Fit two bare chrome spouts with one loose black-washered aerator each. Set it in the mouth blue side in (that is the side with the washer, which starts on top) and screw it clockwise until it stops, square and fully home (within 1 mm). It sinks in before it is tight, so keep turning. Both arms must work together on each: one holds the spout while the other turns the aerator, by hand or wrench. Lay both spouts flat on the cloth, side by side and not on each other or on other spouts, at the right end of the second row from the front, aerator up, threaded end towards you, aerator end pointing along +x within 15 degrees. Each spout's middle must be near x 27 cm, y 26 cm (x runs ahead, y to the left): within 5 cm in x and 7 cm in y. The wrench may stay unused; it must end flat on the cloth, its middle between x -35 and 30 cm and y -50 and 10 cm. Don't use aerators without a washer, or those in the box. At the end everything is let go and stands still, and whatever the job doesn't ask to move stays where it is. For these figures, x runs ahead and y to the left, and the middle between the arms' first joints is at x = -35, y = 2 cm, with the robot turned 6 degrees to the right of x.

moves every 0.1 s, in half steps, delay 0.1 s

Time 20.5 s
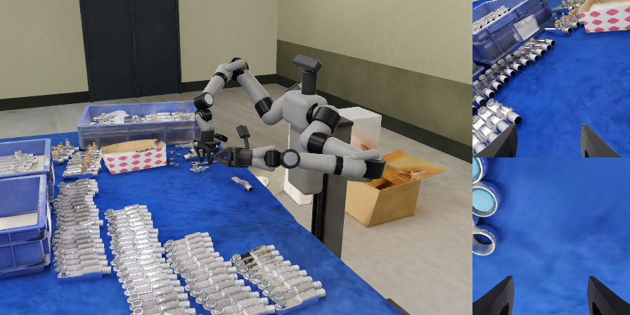C520 R466680728493599492573500432046e501592795 L482643649412514545547535581039e613647634

R450494533501540498500
R449496535503540499500
R449496535503538499500e499500502
R450496533503538499500e498502499
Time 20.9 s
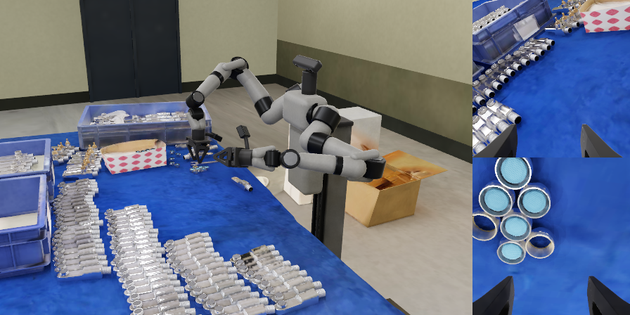C520 R456680735494600495550499414046e501591796 L482643649412514545547535581039e613647634

R452498534501540496500
R454504539502540494500
R454500534503538497500
R452500534503538497500
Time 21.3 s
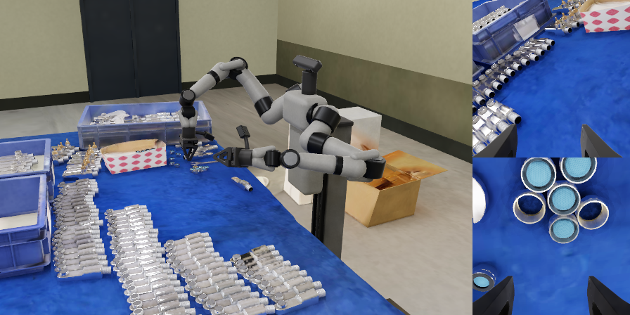C520 R446681743495600497524498403046e500592796 L482643649412514545547535581039e613647634

R454500534503538497500e492510493
R454502532503536497500e490518498
R466510528502532494500
R477512523501524496500
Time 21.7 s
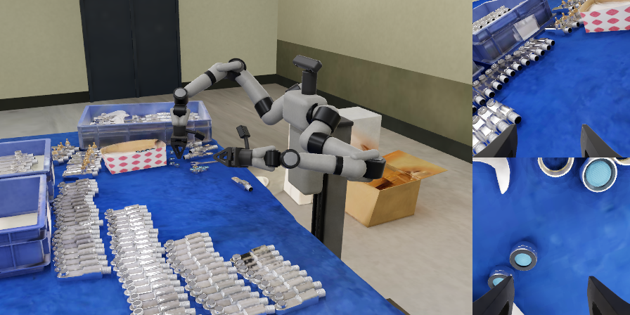C520 R436680750497600500497499400046e499593794 L482643649412514545547535581039e613647634

R487516512501516498500
R492516505501514498500
R491518507501514496500e494522506
R494516506501510496500e495524509
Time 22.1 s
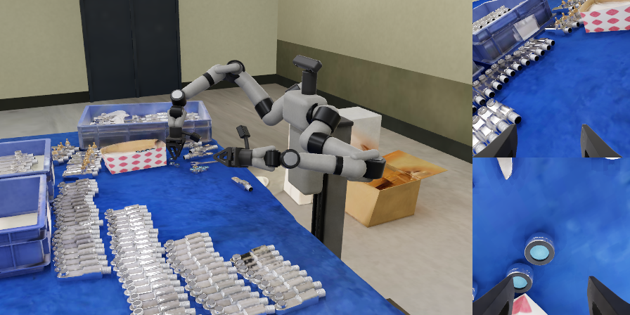C520 R433683753499600501484500401046e498595794 L482643649412514545547535581039e613647634

R496514501499508497500
R497508497
R495508496499504502500
R498512495500504500500
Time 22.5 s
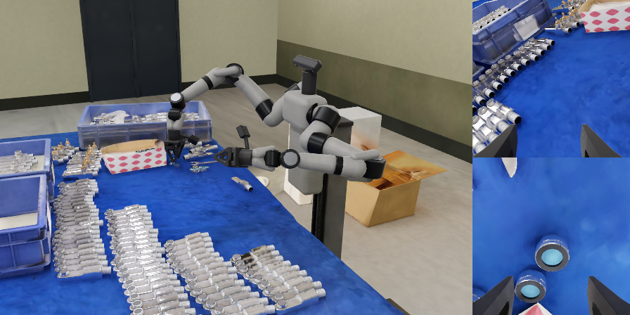C520 R432687755500600501478501403046e497598794 L482643649412514545547535581039e613647634

R500508494
R503504492
R501498492
R501496492
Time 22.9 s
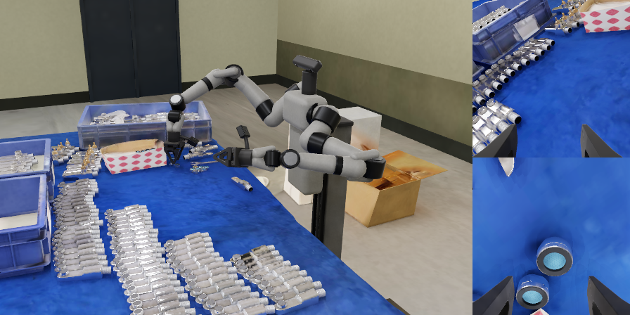C520 R431689756500600501476501403046e496599794 L482643649412514545547535581039e613647634

R501496492
R501496492
R501496492
R500498494
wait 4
R507506498
R513512498
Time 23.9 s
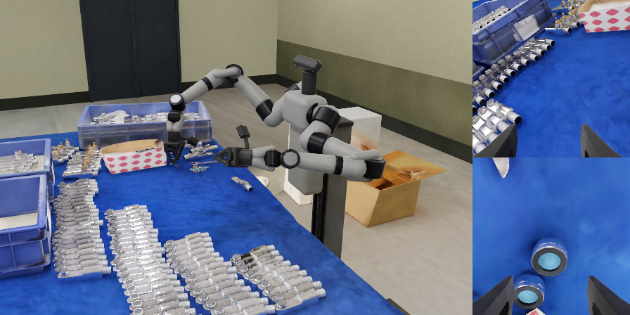C520 R432688755500600501476501403046e496599794 L482643649412514545547535581039e613647634

R516514497
R504512501
R497512501
R497510503
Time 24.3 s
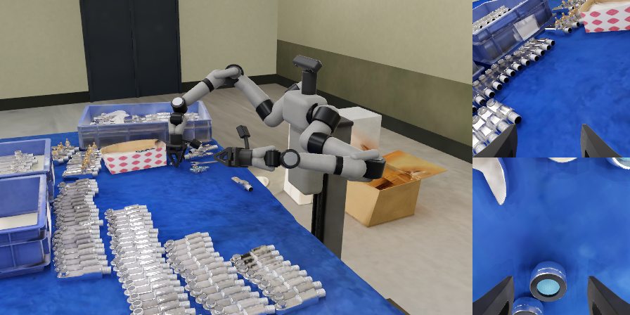C520 R434691754501600501476501403046e497600795 L482643649412514545547535581039e613647634

R499512504
R499512504
R497512503
R497510503
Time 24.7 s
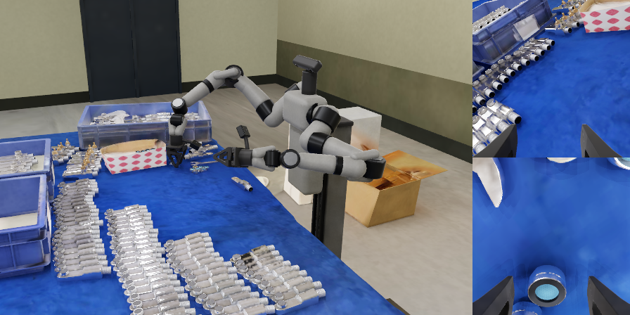C520 R434692754501600501476501403046e496600795 L482643649412514545547535581039e613647634

R497508503
R497508503
R497508503499500502465
R497506503499502502465
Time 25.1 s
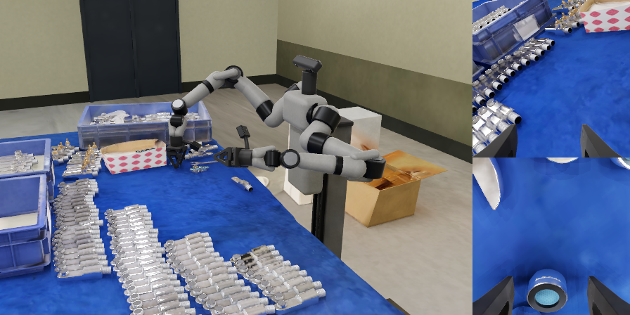C520 R434693754501600500476501403040e496601795 L482643649412514545547535581039e613647634

R497502503499502502478
R499502502500500500489
R499502502500500500489
R499502502500500500489
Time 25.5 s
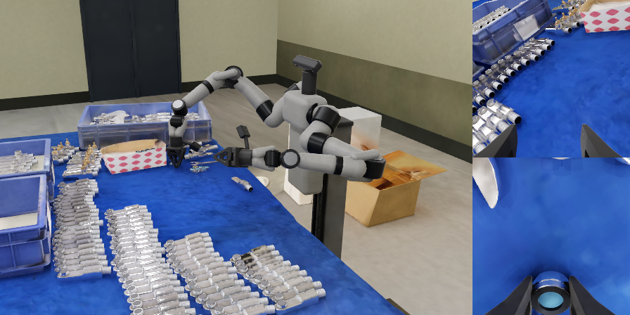C520 R434694754501600500476501403023e496601795 L482643649412514545547535581039e613647634

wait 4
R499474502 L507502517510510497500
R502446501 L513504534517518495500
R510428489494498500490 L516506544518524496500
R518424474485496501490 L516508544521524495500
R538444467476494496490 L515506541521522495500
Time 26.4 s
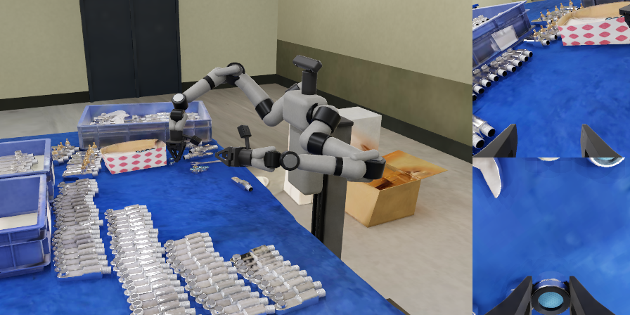C520 R435685752500600497477497403017e498598797 L484643655418511556557526578039e613647634

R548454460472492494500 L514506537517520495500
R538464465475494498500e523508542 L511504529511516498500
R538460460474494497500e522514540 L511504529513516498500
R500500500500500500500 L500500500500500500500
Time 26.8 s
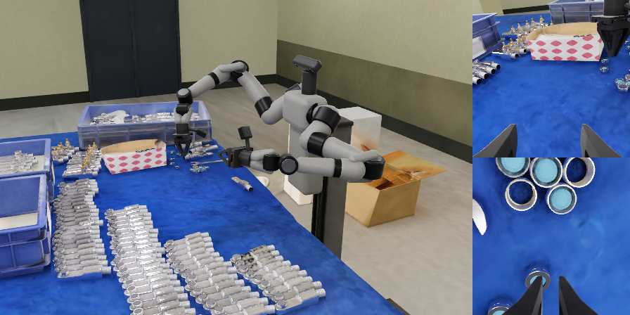C520 R443678746504598481481482404010e503597804 L487644661426506567567516573039e613647634

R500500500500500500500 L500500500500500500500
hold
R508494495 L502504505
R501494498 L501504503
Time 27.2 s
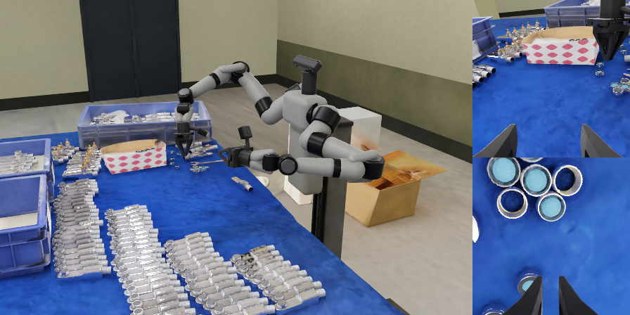C520 R444678745504598479481480404010e503598806 L487644662426505568567516572039e612646633

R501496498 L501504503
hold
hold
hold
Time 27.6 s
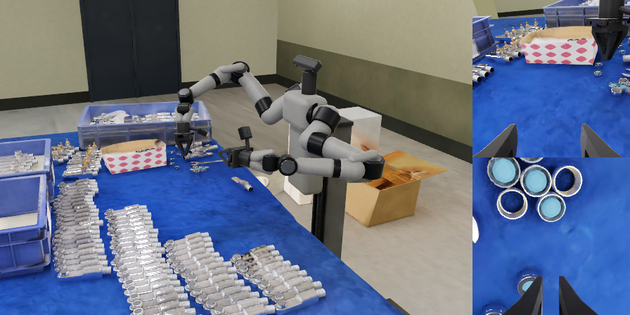C520 R444678745504598479481480404010e503598805 L487644662427505568568515572039e612647633

R476504508514504503500
R453512517526506503500
R463512514522506504500
R477522511519504500534
R478530513520504499534
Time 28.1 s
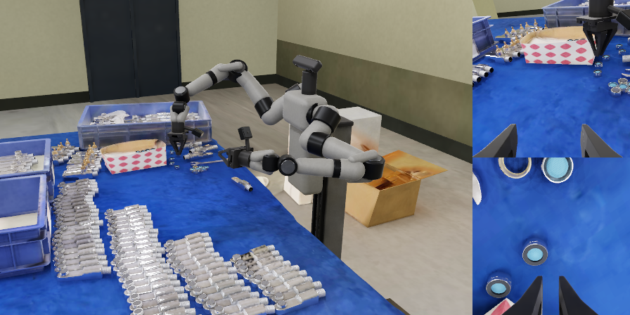C520 R437677747500600490479490403017e500595799 L487644662427505568568515572039e612647633

R476524513517506500521
R489524507509504499500
R494528506
R494528506e492524499
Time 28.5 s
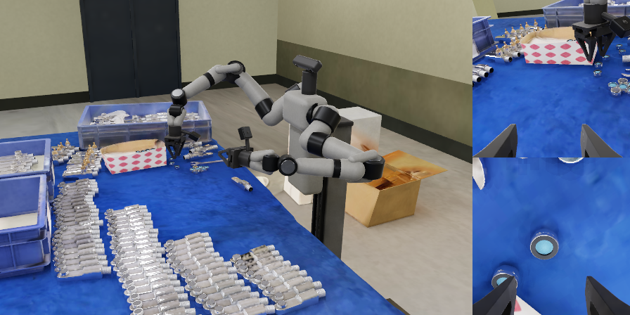C520 R433681749500600498477498403043e498596794 L487644662427505568568515572039e612647633

R497526503503500499500
R496520505
R495520509
R496522505
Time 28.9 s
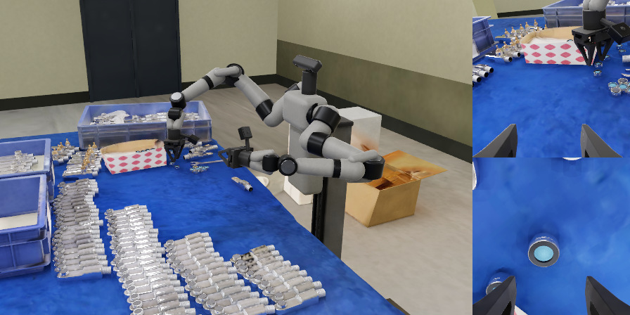C520 R432684749500600499476499403043e497599794 L487644662427505568568515572039e612647633

R499522504
R497516501
R497508501
R496504501
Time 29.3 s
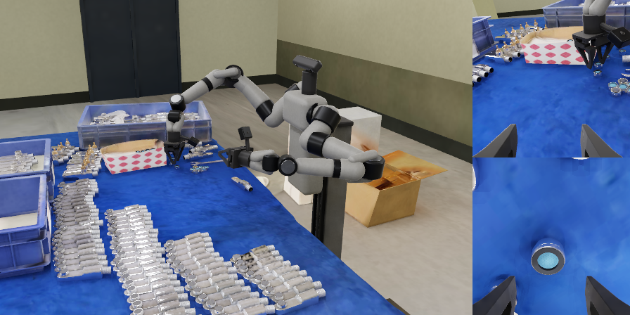C520 R432687749501600500476500403043e496600793 L487644662427505568568515572039e612647633

R498504499
R498504499
R498504499
R499504502
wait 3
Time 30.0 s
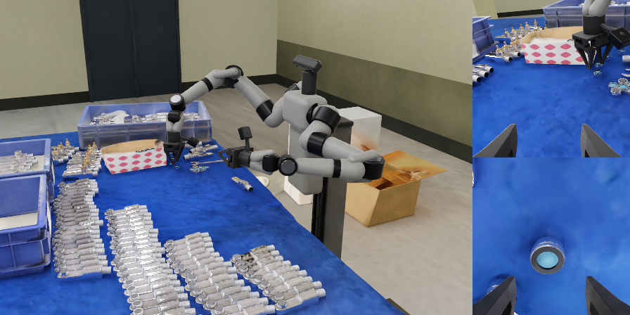C520 R432687749501600500476500403043e496600793 L487644662427505568568515572039e612647633

R506510500502502501500
R511518500
R518520498
R506516500
R503514499
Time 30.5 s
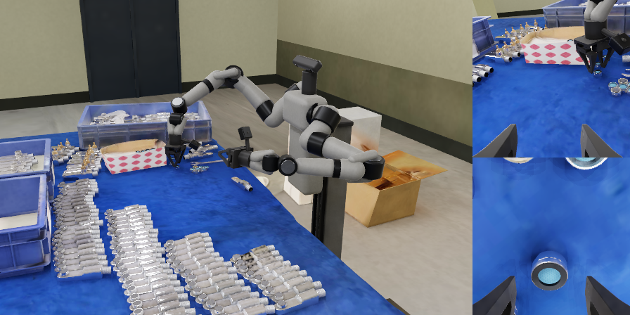C520 R434690749500600501476501403043e496601794 L487644662427505568568515572039e612647633

R503512499
R500508500
R498506499
R500506500
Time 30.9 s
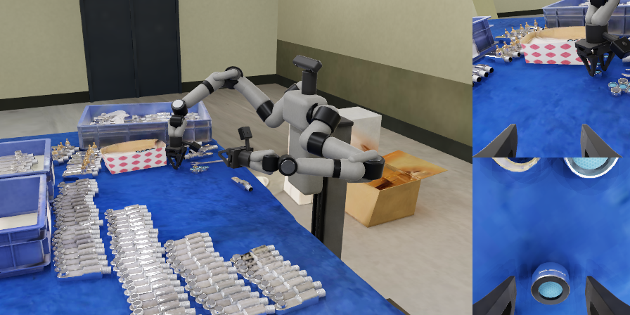C520 R434692749500600500475501403043e496602794 L487644662427505568568515572039e612647633

R500508500
R501506498
R501506498
R500502500500500500468
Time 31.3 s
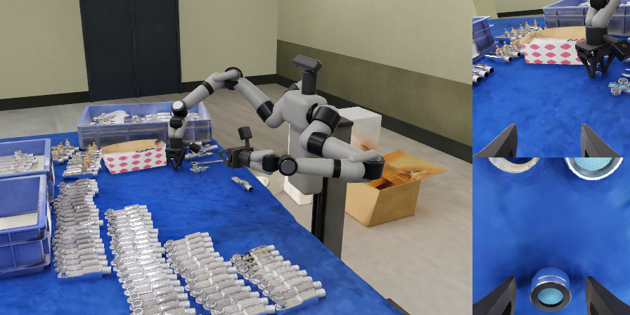C520 R434694749500600500475501403043e496603794 L487644662427505568568515572039e612647633

R500500500500500500468
R500500500500500500480
R500500500500500500489
R500500500500500500489
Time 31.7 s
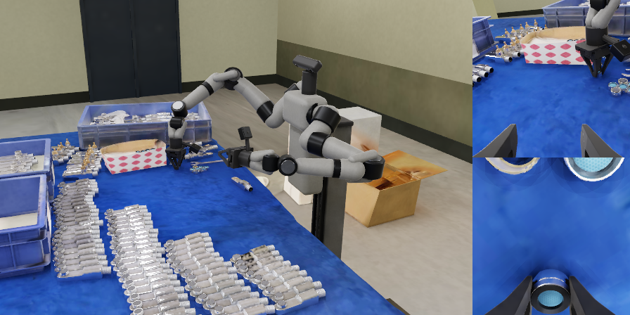C520 R434694749501600500475501403023e496602794 L487644662427505568568515572039e612647633

R500500500500500500489
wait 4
R500472500 L506500513507506498500
R501446498 L510502525511514498500
R510428489492496499490 L512504532514518497500
R520428480484494498490 L512504532514518497500
R541444470476494496490 L511502529514516497500
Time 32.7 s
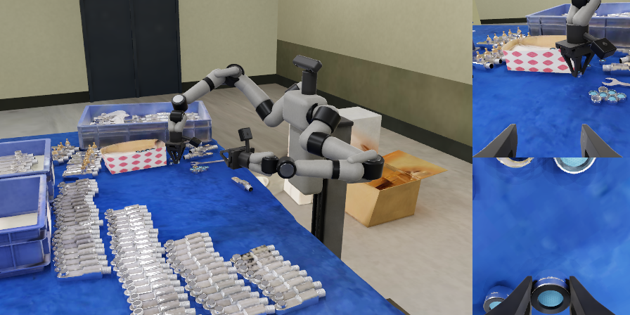C520 R435685748500600497477497403023e498599796 L489645667433501575574509566039e611646633

R552454461472492494490 L509502527512514496500
R541462464476492496490 L508500520510510497500
R538460460474492497490 L508500520510510497500
R545458457468492495490e523518542 L510502525511514498500
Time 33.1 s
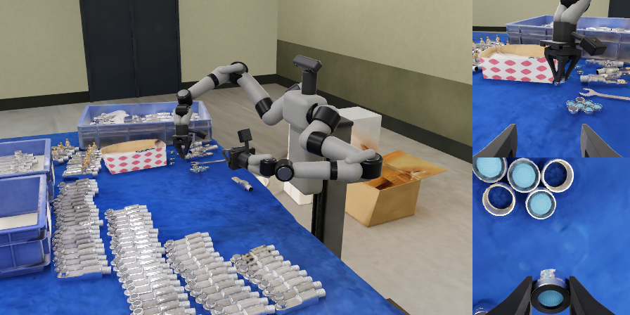C520 R443678742503598482481483403023e502598803 L491645671440496580580502560039e610645631

R544462461472492496490e520520539 L508502524509512499500
R541464464472494496490 L507502522508512496500
R549464458470492494490 L508500524510514497500
R543460462472492494490 L509502522510512497500
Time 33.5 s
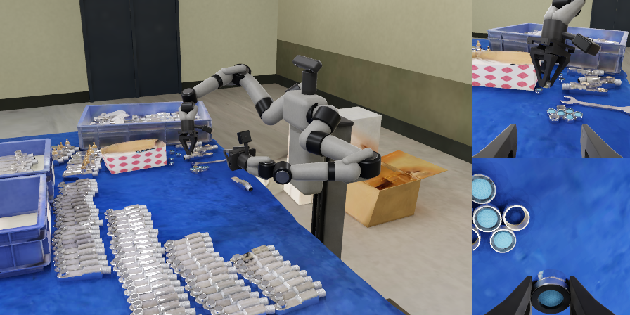C520 R451672734507593464484465407023e505601810 L492646675447491584585496553039e608643630

R541458462472492496490 L508502520510510497500
R547458458469492497490 L509502522511512498500
R546464461474492497490 L509502522509512499500
R545466463472492494490 L508500524510512497500
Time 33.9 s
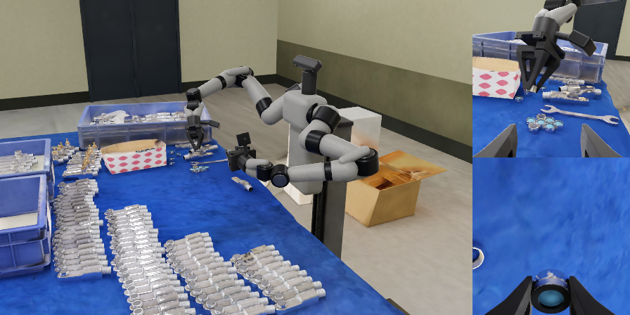C520 R459665726511585448488449415023e508605814 L494646679453485587588491546039e606640628

R549462458468490495490 L508500524510514497500
R545470463472490494490 L509502522508512496500
R546476466475492493490 L506500524507510498500
R553472460469490493490 L506498525510512497500
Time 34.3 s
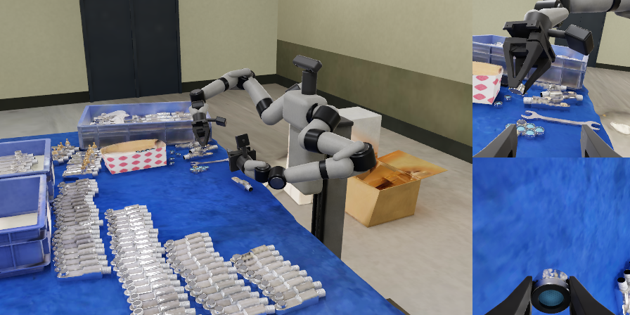C520 R467659719516573434491434425023e510608817 L495647683459480589591487539039e601634625

R546474466474492495490 L506504524506512496500
R545480469474492495490 L502498524503508499500
R550472461470492495490 L499496525504506499500
R544478467476492496490 L500502523501506496500
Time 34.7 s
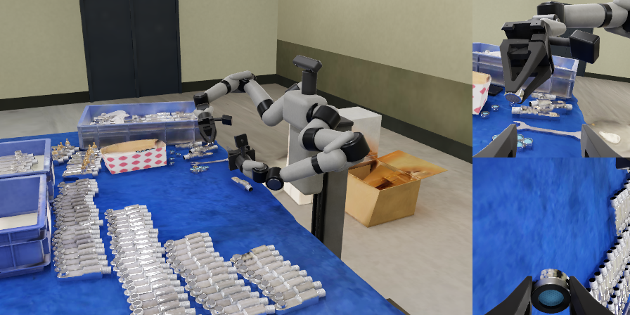C520 R475653711522558421493421439023e511611818 L495646686464476590593485533039e593625623

R542482471479492494490 L498500523
R541480468476492496490 L494496521503502499500
R546482468476490496490 L496494524504504499500
R528494482489494496490e493488491 L500500519
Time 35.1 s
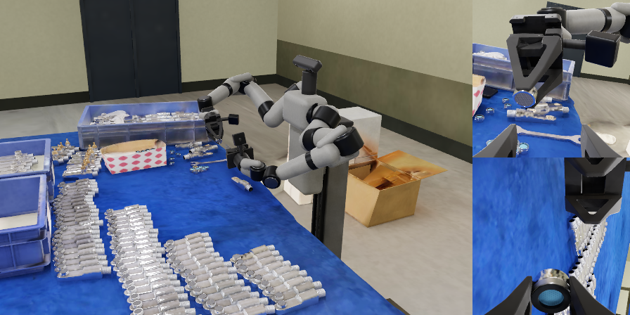C520 R483647704527543414493411454023e511613818 L494645689466475591594484531039e588621622

R520496486491496497490e492484493 L502502513
R521490484490496498490 L500498513
R521488484490496498490 L499496515
R520490486492496499490 L499496515
